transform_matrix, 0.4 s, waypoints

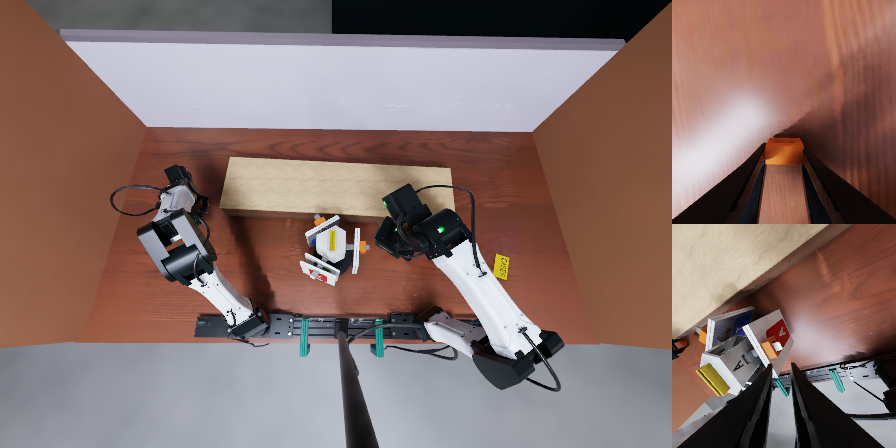R 214 -97 233, 17 24 -96, -46 -84 -29, 20. L 357 522 23, 3 38 -93, 99 -14 -2, 31. Camera 23 32 896, 34 -1 -94, 1 -100 1
right matrix: 0.874 -0.456 0.167 0.214 -0.484 -0.841 0.240 -0.097 0.031 -0.291 -0.956 0.233; gripper: 0.020
left matrix: 0.135 0.990 0.028 0.357 0.917 -0.135 0.375 0.522 0.375 -0.025 -0.927 0.023; gripper: 0.031

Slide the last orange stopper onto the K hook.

right matrix: 0.796 -0.578 0.177 0.210 -0.604 -0.747 0.278 -0.153 -0.028 -0.329 -0.944 0.225
left matrix: 0.214 0.973 0.088 0.347 0.893 -0.232 0.385 0.505 0.395 -0.004 -0.919 0.059; gripper: 0.017
